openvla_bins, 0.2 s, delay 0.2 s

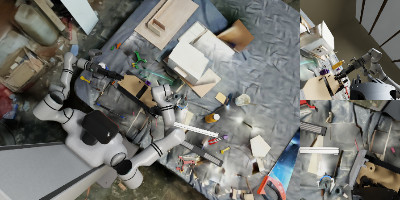R 57 13 1241, 0 17 99, -97 -24 4, 23. L -169 -125 1130, 92 36 -17, -28 29 -91, 29. Camera 1321, 0 -17 -98

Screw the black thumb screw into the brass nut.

128 128 128 128 142 204 0 128 128 128 128 128 128 115
